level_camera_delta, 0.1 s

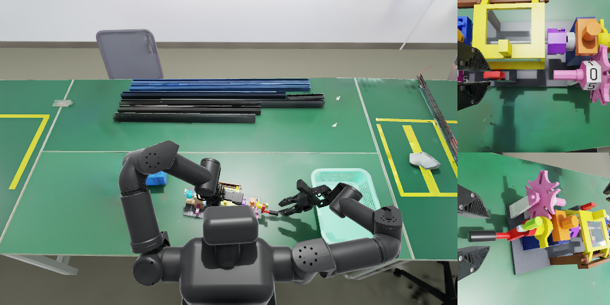R 251 1285 499, -73 69 -1, 18 21 96, 39. L -59 1216 472, 6 100 7, -17 8 -98, 16. Camera 1384, 0 84 54, 100 1 0

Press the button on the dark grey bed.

R507526495498500502499 L502500503500500499499
